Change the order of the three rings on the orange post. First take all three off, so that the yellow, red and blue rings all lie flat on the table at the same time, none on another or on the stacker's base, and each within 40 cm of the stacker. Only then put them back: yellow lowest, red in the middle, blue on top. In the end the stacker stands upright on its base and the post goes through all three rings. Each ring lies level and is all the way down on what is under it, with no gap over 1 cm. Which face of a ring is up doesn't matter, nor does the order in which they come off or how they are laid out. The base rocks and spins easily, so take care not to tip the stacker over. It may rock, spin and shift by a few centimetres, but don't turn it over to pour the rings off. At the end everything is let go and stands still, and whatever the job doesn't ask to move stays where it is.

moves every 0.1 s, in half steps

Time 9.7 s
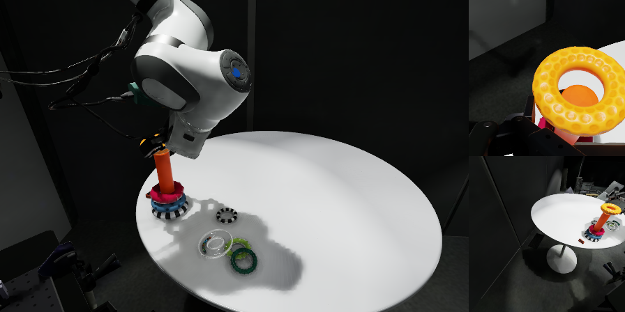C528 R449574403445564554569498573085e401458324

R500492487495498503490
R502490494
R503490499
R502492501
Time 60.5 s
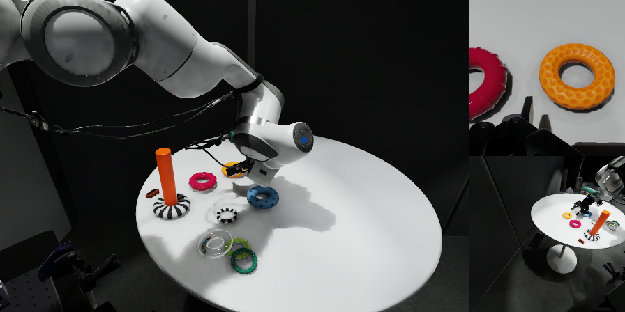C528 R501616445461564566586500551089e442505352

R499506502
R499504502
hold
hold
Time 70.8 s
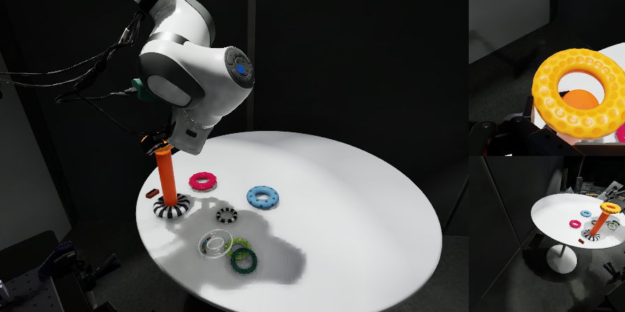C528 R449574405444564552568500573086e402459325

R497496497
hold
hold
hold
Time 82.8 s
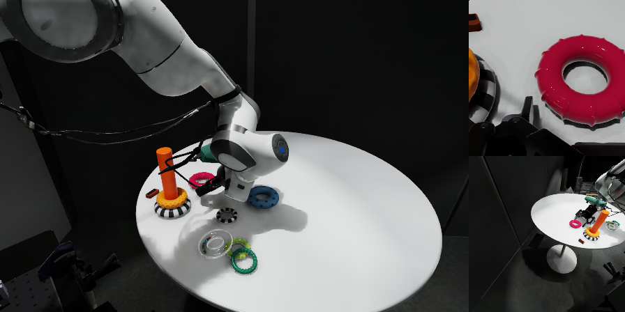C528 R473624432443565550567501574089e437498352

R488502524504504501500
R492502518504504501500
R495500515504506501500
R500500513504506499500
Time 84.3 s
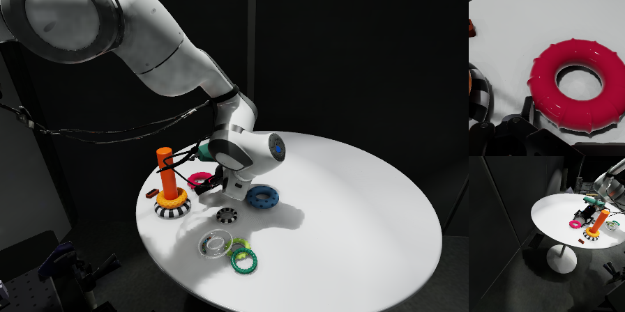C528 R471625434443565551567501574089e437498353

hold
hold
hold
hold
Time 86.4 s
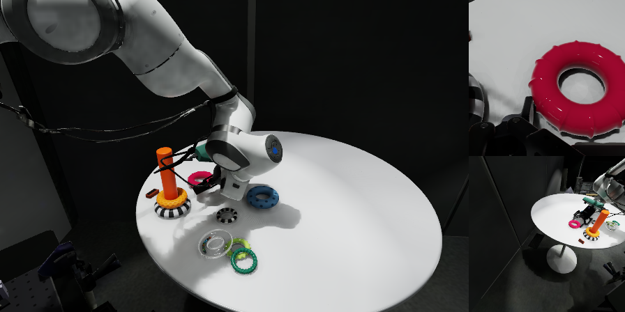C528 R470625436444564552568500573089e437498353

R498496499
R498496499
R498496499
R498496499
R498496499
R498496499500500500460
R498496499500500500460
R498496499500500500460
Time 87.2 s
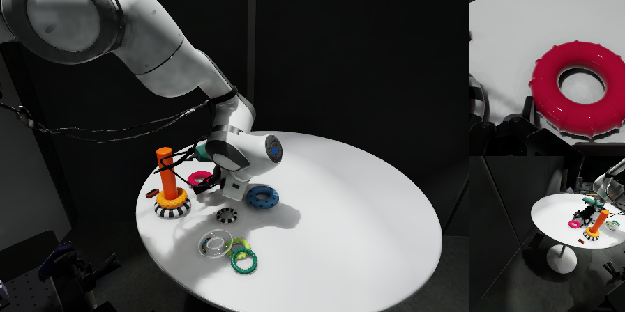C528 R470625436444564552568500573088e437498353

R498496499
R498496499
R498496499
R500496500
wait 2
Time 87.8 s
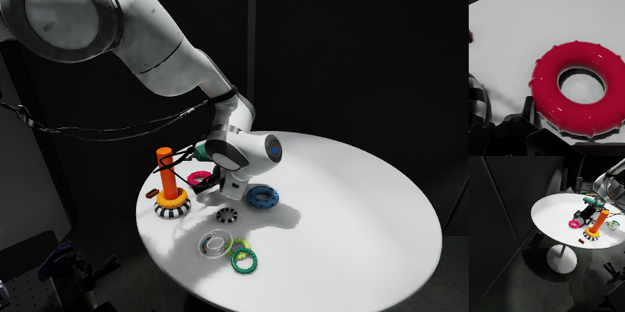C528 R470625436444564552568500573088e437497353

R500474500
R500452500
R499418497
R494392492
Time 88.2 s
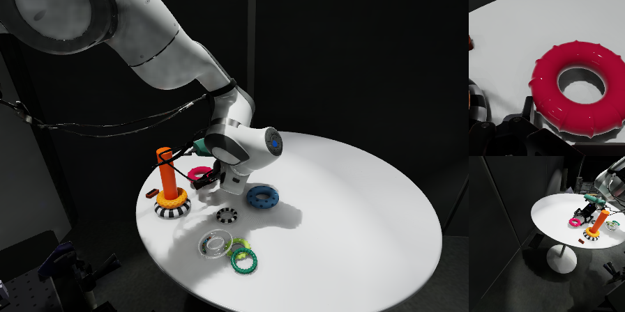C528 R471621436445564553568498573088e436495352

R488366484
R483350475496500505490
R480342464494500504490
R479342455492498504490
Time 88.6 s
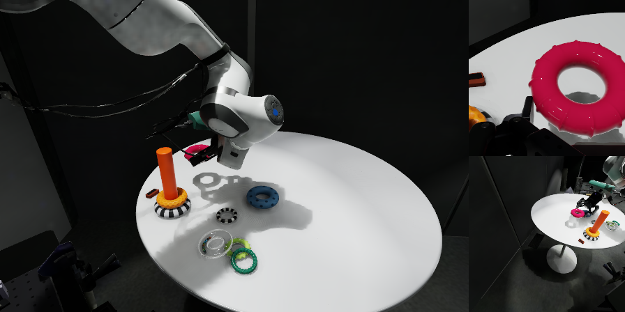C528 R470597437446563555569496572088e428482346

R475346448491498503490
R472350443491498503490
R462366423490498505490
R454380403490498505490
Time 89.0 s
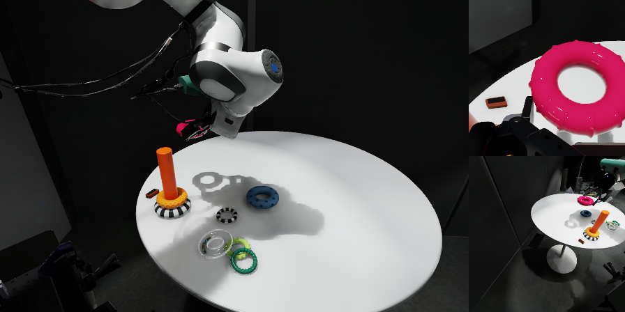C528 R468577433446563555569496572088e419471339

R447420390491498503490
R445452385492498504490
R444476387492498504490
R456490414492496504490
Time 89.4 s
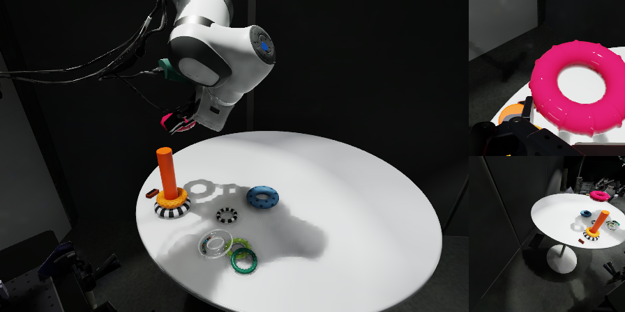C528 R460566418445563555570498572088e408462330

R461504424493496502490
R467512433496496501490
R472516436496496501490
R479516441496496501490
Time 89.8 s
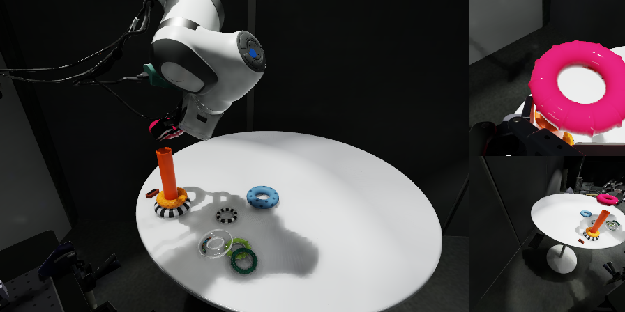C528 R454568410445563555570499572088e404459326

R487512450494496498490
R495514463494496498490
R500516473494496498490
R504518480494496498490
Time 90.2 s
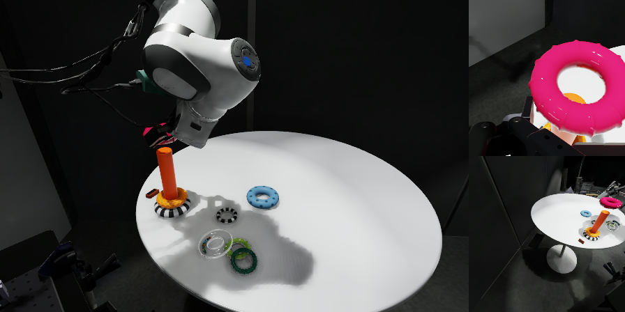C528 R452570407444562555569499572088e402459324

R507522483494496498490
R511522485494496498490
R513524487494496498490
R514520490496496499490
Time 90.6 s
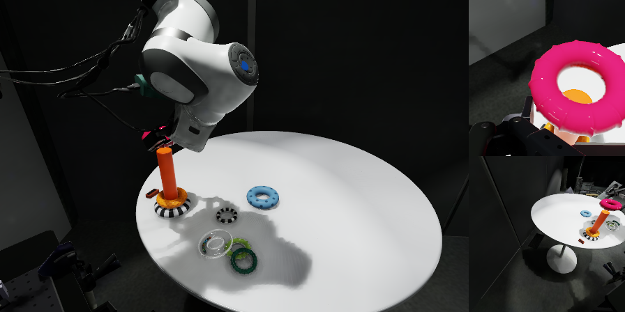C528 R451571406444563554569499572088e402459324

R514518490
R515514492
R515512492
R515510492
R515510492
R515510492
R515510492
R515510492
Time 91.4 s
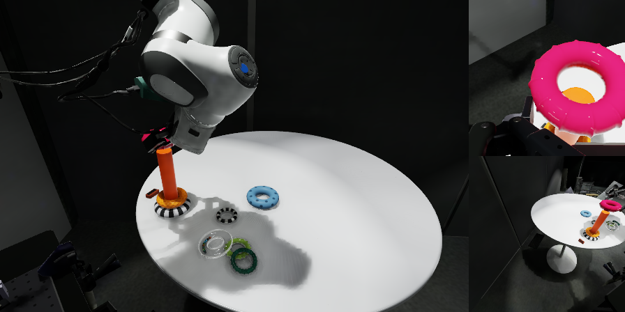C528 R451572405444563554569499572088e403459325

R515510492
R514506496
R513502500
R508500502
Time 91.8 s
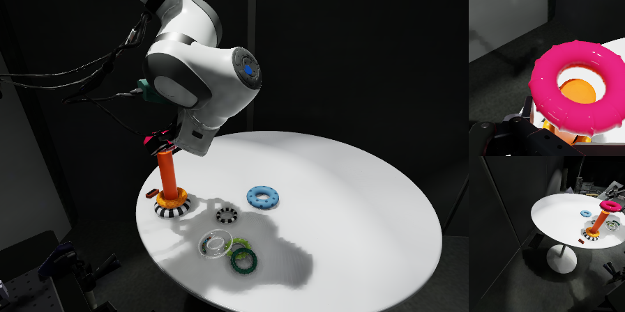C528 R453574404444564553569500573088e404459325

R504498501
R502496501
R501496503
R501494503
R501496503
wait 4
R497496501
R497496501
R497496501
R496496501
R493500502
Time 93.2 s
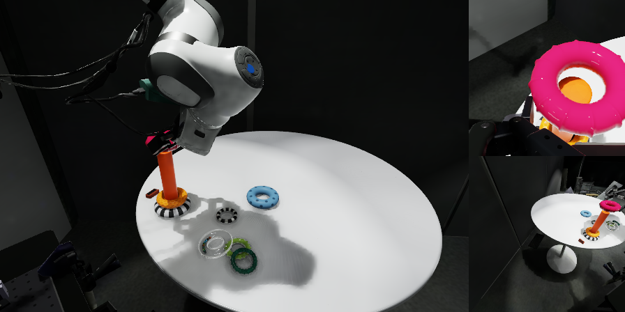C528 R454574405444564553568499573088e405460325

R488504505
R486506506
R487506506
R487504506
R487502506
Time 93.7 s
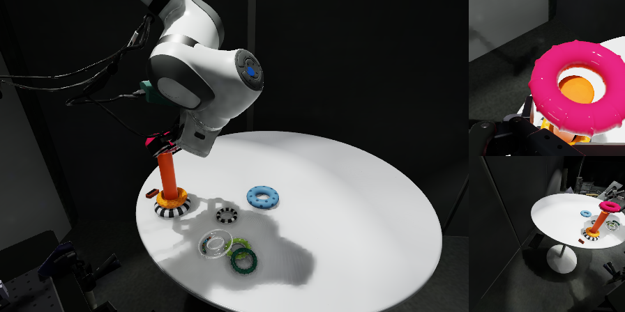C528 R453575404444564552568500573088e405460326

R489500507
R489498507
R489498507
R489498507
R489498507
R489498507
R489498507
R492498504
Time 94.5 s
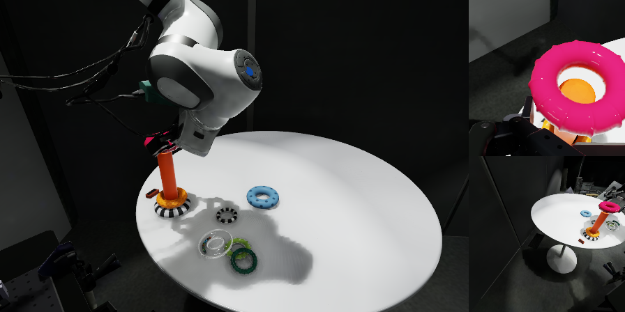C528 R452575405443564552568500574087e405460326

R495498503
hold
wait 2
R500512500
R500526500
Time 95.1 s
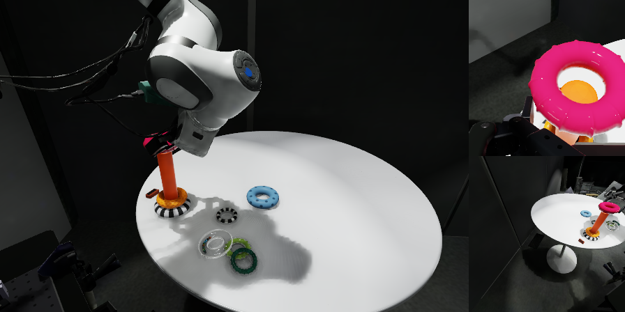C528 R452575405443564552567501574087e405460326

R502542501
R505558504
R508580507
R509596511
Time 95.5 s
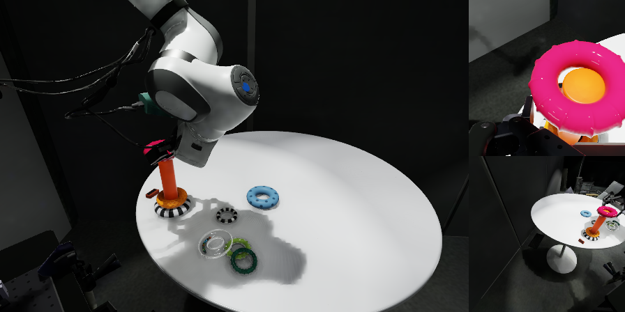C528 R451582405443564552568501573087e408461328

R511590512
R511594512
R513596513
R516596516
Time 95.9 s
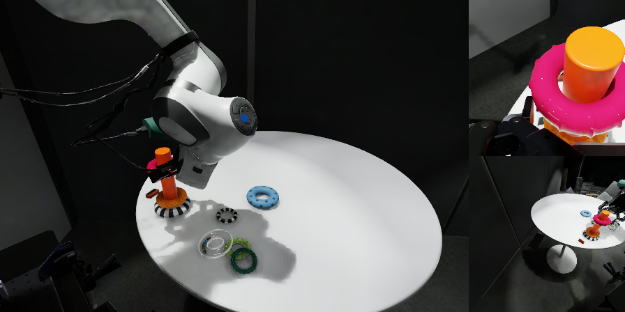C528 R451595405443564552569501573087e414466332

R518596516
R518594516
R518578514
R517564514
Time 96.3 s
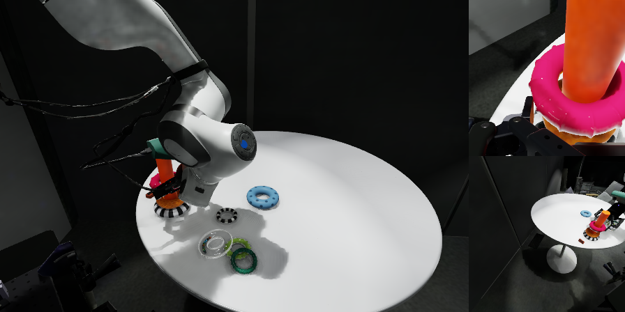C528 R451607405443564552568502573087e421471337

R517552514
R517546514
R515532513
R515524513
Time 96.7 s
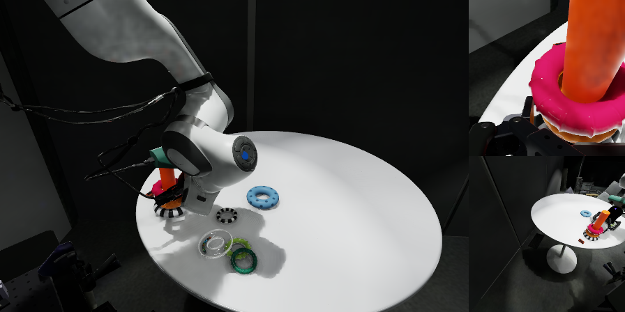C528 R451612405443564552568502573087e424474339

R513516511501500496514
R513512511
R513510511
R511510510
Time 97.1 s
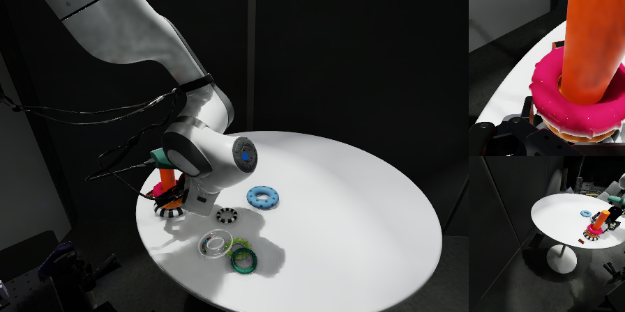C528 R451612405443564552568502573088e424474339

R511510510
R510510508
R508510507
R508510507
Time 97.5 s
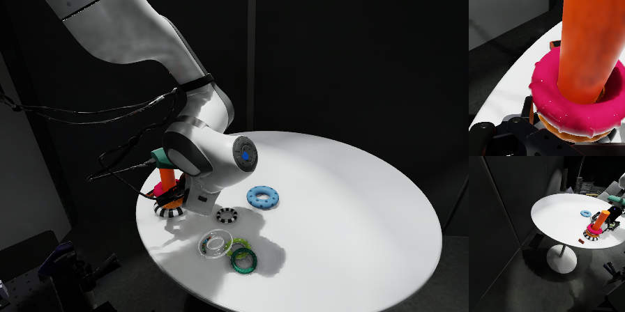C528 R452612406444564552568501573088e424474339

R506510506
R504508506
R523490487
R541472465
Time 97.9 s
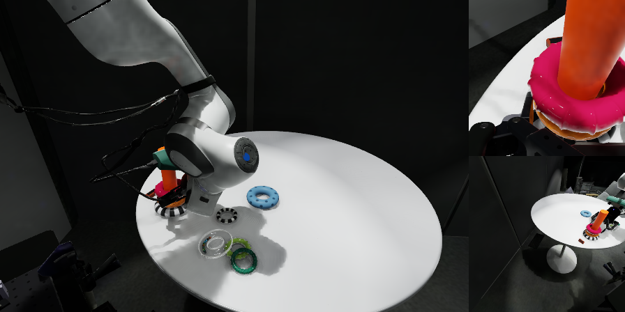C528 R454613406445565553569500573088e425475339

R561458448
R570450434
R570444426
R549452440498496506500
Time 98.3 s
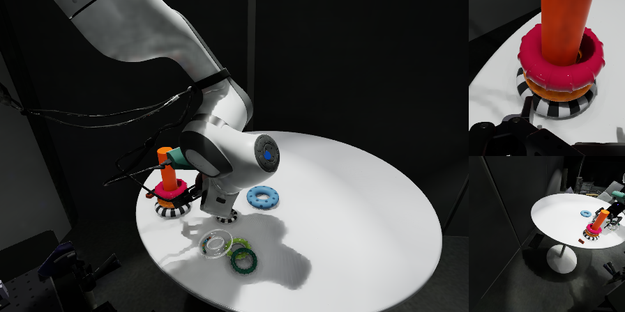C528 R464610401447565554570497572088e426475337

R541460452492506512460
R536468461486516518460
R536476467479526527460
R537482470476532530461
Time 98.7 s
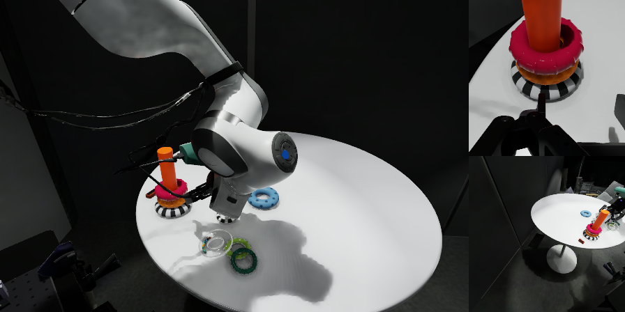C528 R472606397449564557576505564062e428475335

R545488472474536534471
R550492476474538534481
R557492481474540534490
R560492484476542534500
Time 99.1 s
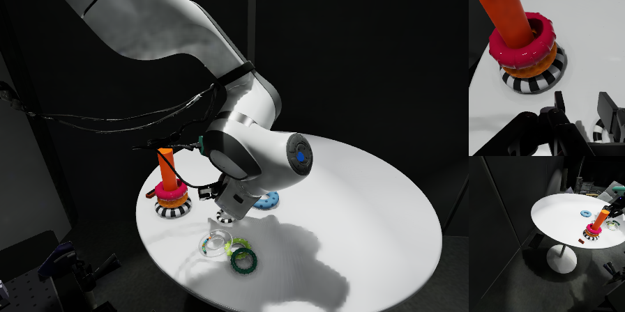C528 R479606395451565558585520549037e430477335

R561490486476542534500
R561490486478542535500
R563490487478544535500
R563492487478544535500
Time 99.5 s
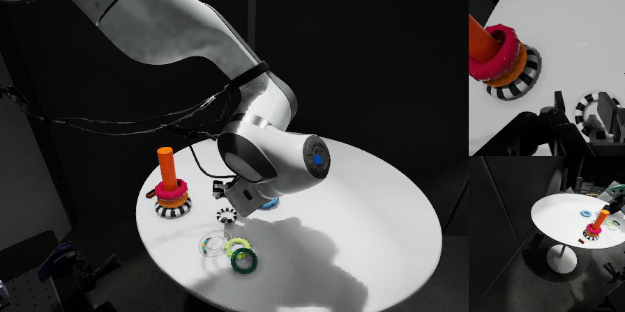C528 R490606394456566561589538524037e433480335

R563492487478544535500
R563492487478542535500
R563490487478542535500
R563490487478544535500
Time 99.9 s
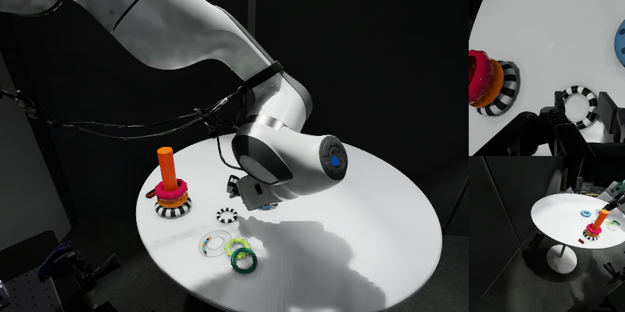C528 R500606394460568562586551499037e436484336

R565490487478544535500
R565492487478544535500
R565492487478544535500
R566492486478544535500
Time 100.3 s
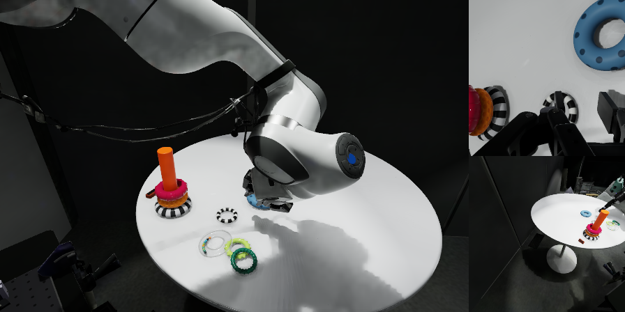C528 R510606393465569563575561474037e439487337

R566492486478542535500
R566494486477542532500
R565494487477542532500
R565494487477544532500
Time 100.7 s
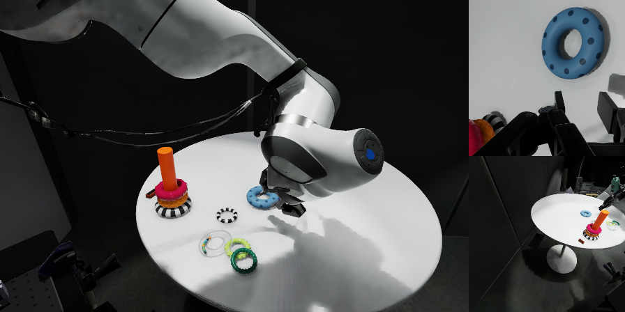C528 R518607392469572562561566455037e441491337

R558494489477544532500
R554496490477544532500
R537508503481532527500
R525516514488522519500
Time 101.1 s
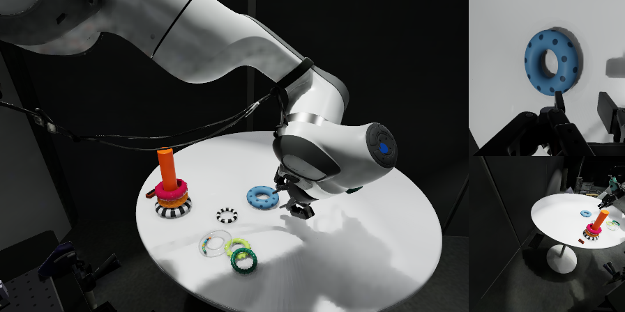C528 R526607393472574561539567437037e443495339

R514522521491514514500
R512520516492510510500
R509514511496508507500
R509508505496506505500
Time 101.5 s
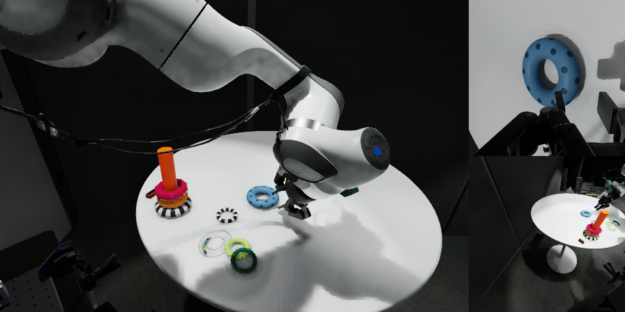C528 R526611397471574560534567434037e444499341

R508504502497506503500
R506504502497504503500
R505504504
R503504505
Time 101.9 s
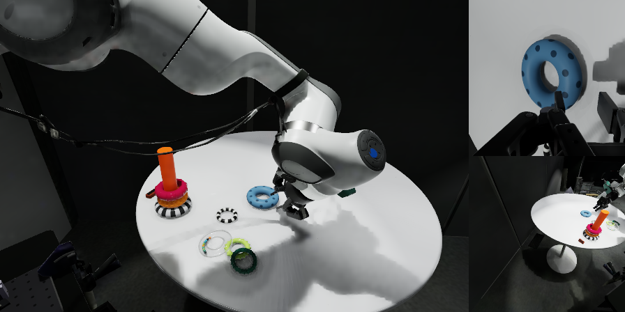C528 R526613399470574560534567434037e445500342

R506502502497506501500
R507498498497506501500
R508494494497506501500
R507492492499504504500
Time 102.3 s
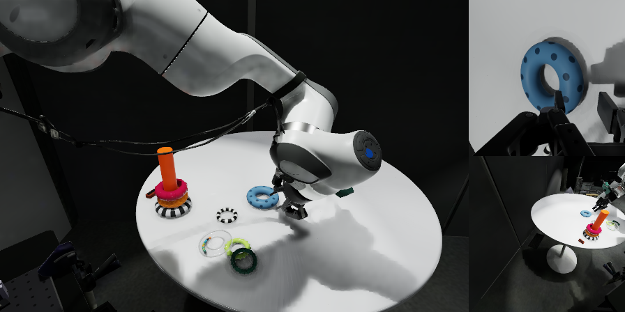C528 R526614400471575560534566434037e444501343

R508490490499504504500
R508490490499504504500
R508490490499504504500
R508490490499504504500
R508490490499504504500
R506492489
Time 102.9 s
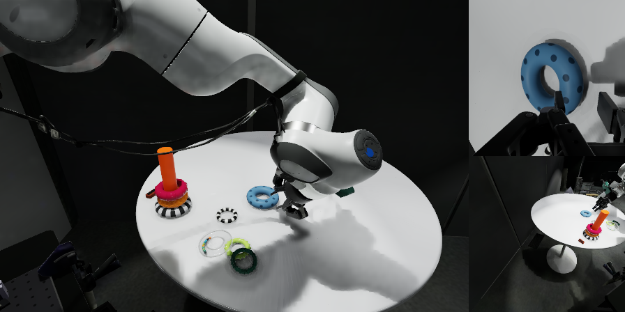C528 R526614400471575560533566433037e445501343

R503492490
R500494494
R497496495
R495496496
R495496496
R495496496
R495496496
R495496496
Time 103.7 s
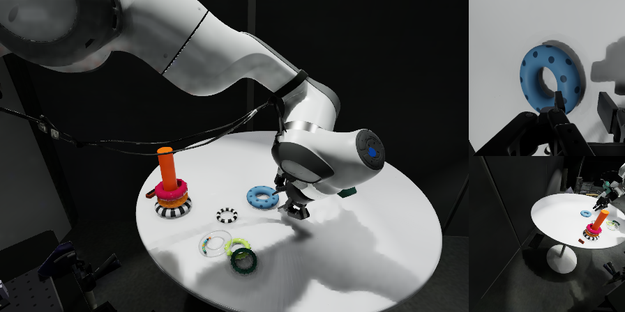C528 R527614399472575560532566432037e445501342

R495496496
R497496497
R499498497
hold
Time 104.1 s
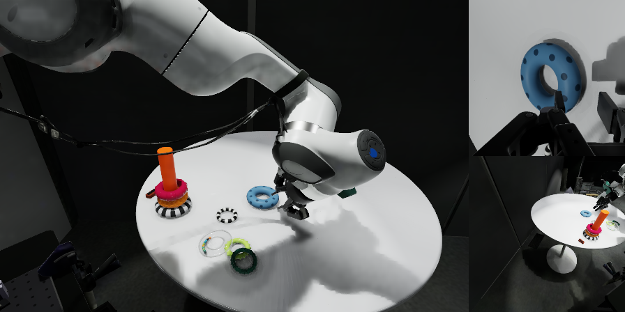C528 R526613399471575560532567433037e445501342

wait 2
R488512511
R479524520
R478526522
R477532526
R481534525
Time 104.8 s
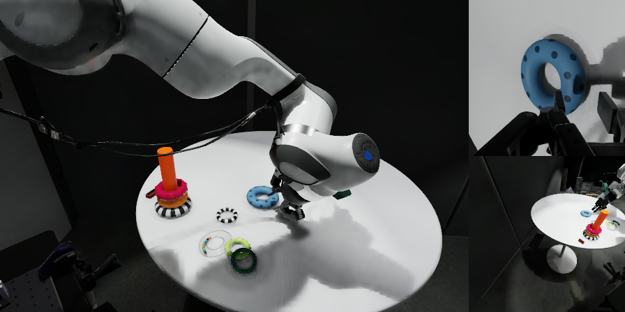C528 R524616401469574559532567433037e445502343

R486534525
R491528520
R494522519499504496500
R494518519499504496500
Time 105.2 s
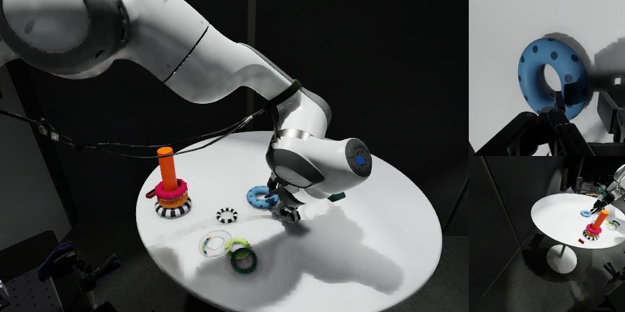C528 R522619403468574559532567433037e445503345

R495516522500504494500
R493514523501504496500
R490514524
R491512520
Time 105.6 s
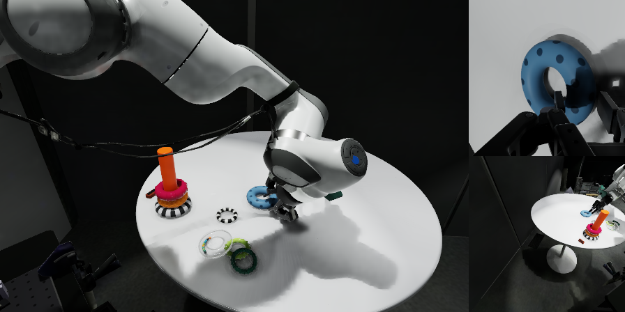C528 R521620405468574559532567433037e445504345

R495512515499504496500
R496510511499504496500
R497508510499504496500
R498508508499504496500
R498508508499504496500
R498508508499504496500
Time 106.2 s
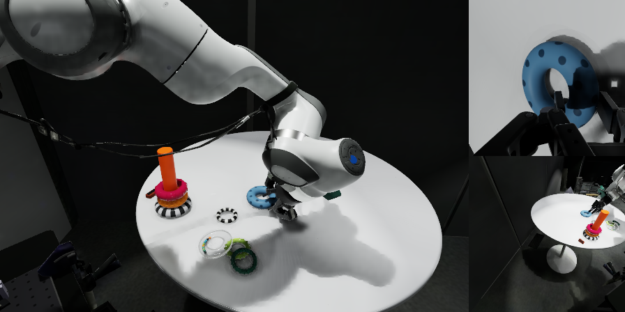C528 R521620406468574559532567433037e444504346

R498508508
R496506507
R493504502
R492504499
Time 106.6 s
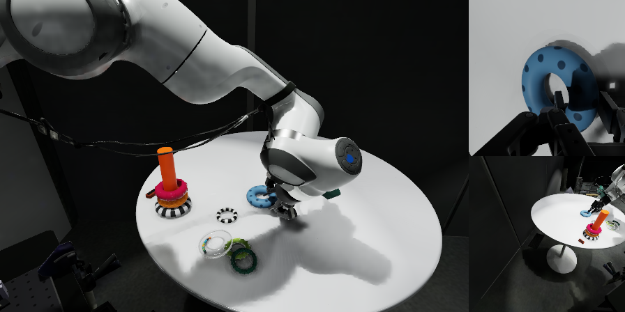C528 R522621408471575560532567433037e444504346

R492504498
R492504498
R492504498
R492506498
R492508498
R493510496500500500493
R494512494500500500493
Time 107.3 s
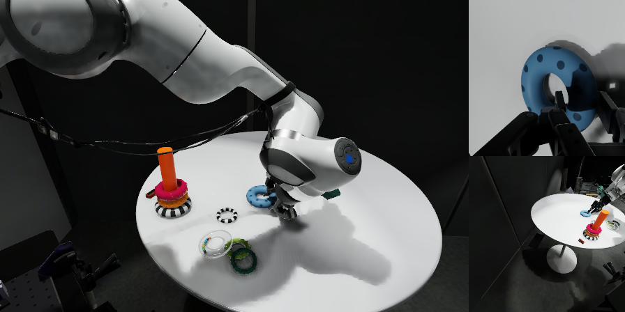C528 R522621408471575560531567432033e444504346

R493510496500500500465
R495508496500498500471
R495506496500498500472
R495506496500498500472
R495506496500498500472
R495506496
R495506496
R495506496
R495506496
R495484496
R495460496
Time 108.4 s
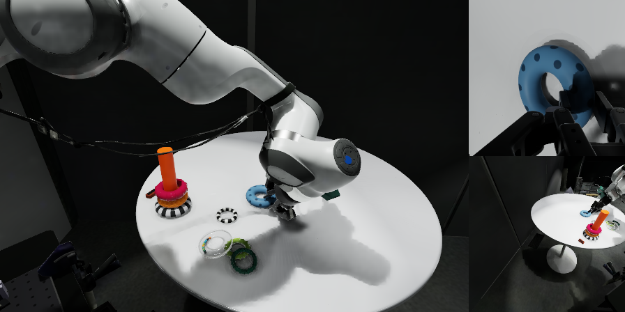C528 R521621407471575560531567432029e444503346

R487428496
R483398494
R468362494
R455338490
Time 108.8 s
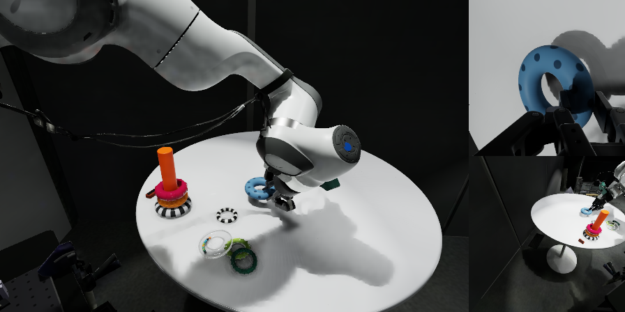C528 R520612408472574561532567433029e441497345

R438328484497494501490
R445368482497496503490
R437372480497492503490
R428376477496480505490
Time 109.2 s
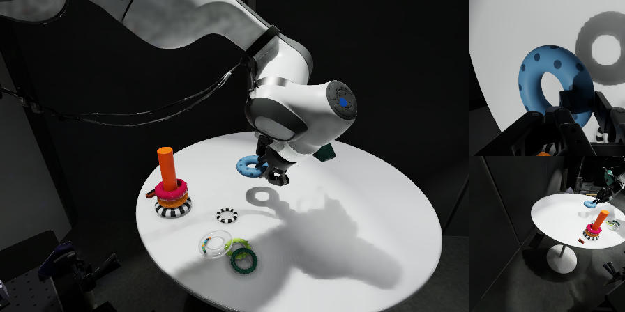C528 R513593408470574560536567435029e432484342

R416368475494466504490
R409358475495460503490
R405352476496458501490
R393364474497460501490
